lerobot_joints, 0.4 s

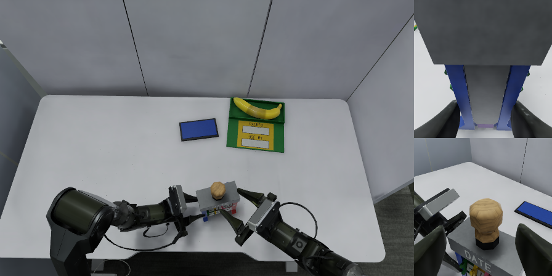R joints 47 71 -18 -10 -32 6, 220 -45 219, 60 76 -26, 79 -62 0, 62. L joints -22 112 -25 53 -57 -5, 241 41 59, 26 -83 -49, -96 -30 -1, 46. Camera 17 27 952, 46 0 -89, 3 -100 2
{"right_j1.pos": 46.9, "right_j2.pos": 71.0, "right_j3.pos": -18.1, "right_j4.pos": -10.0, "right_j5.pos": -32.2, "right_j6.pos": 5.9, "right_grip.pos": 62, "left_j1.pos": -22.5, "left_j2.pos": 111.7, "left_j3.pos": -25.2, "left_j4.pos": 52.6, "left_j5.pos": -56.7, "left_j6.pos": -5.3, "left_grip.pos": 46}

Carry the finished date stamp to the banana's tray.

{"right_j1.pos": 46.5, "right_j2.pos": 72.7, "right_j3.pos": -17.6, "right_j4.pos": -9.6, "right_j5.pos": -35.3, "right_j6.pos": 5.8, "right_grip.pos": 62, "left_j1.pos": -22.4, "left_j2.pos": 111.7, "left_j3.pos": -25.1, "left_j4.pos": 52.7, "left_j5.pos": -56.0, "left_j6.pos": -5.2, "left_grip.pos": 0}
